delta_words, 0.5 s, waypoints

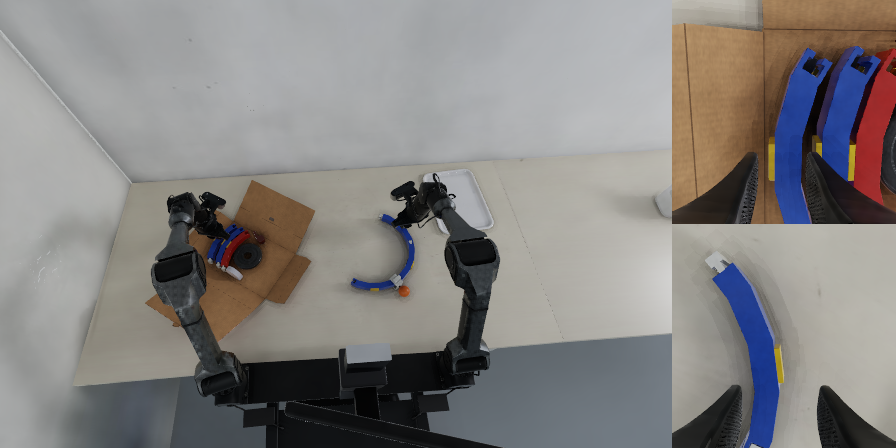R 238 995 565, -10 98 15, 86 1 52, 44. L -396 1004 525, 7 99 13, 87 0 -50, 28. Camera 1070, 0 87 49, 100 0 0

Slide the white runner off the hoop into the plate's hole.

R right 2 up 1 away 2 tipaway 0 open 1 L up 21 near 1 tipnear 1 close 1
